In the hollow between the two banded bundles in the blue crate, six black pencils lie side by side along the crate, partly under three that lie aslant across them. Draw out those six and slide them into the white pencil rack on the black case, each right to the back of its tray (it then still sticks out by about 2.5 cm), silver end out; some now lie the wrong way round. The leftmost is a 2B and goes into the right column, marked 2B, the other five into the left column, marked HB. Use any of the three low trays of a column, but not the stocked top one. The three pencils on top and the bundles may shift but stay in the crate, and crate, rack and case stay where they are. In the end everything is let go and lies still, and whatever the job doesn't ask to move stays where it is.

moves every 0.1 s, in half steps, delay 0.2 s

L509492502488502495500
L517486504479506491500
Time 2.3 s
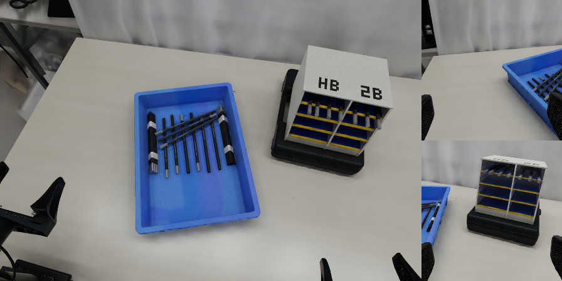C561 R554610260497521598599487506100 L421609295524523595597505475100

L540474513456508482500
L559466523440510475500
L580468534430506476500
L593476543427502479500
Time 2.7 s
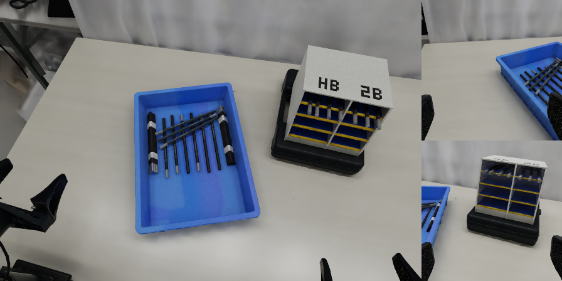C561 R554610260497521598599487506100 L424607296527536589596497472100

L605498551427494487500
L610514556429490497500
L621536551435486503500
L628552543439484511500
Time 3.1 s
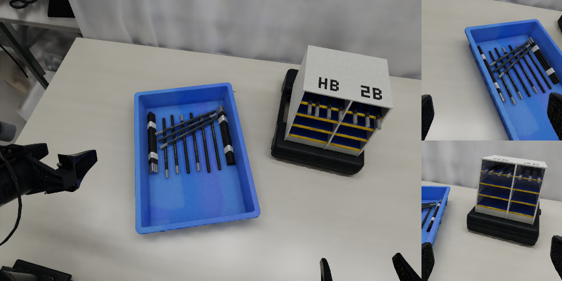C561 R554610260497521598599487506100 L437603302535562570594476475100

L629570530446480515500
L625584523451480520500
L616594511461478524500
L612602502465480525500
